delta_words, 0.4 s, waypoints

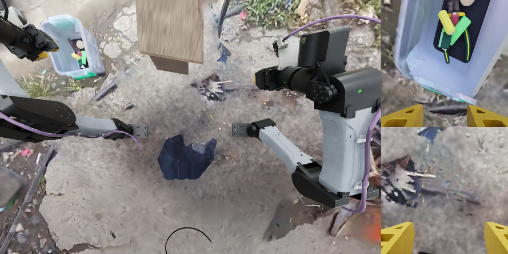R 254 481 156, -10 91 41, 97 -1 25, 52. L -495 508 245, -14 98 15, 84 4 54, 29. Camera 725, 0 100 -4, 100 0 0

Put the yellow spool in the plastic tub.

R near 1 cw 1 open 1 L down 2 away 1 tipaway 0 open 1
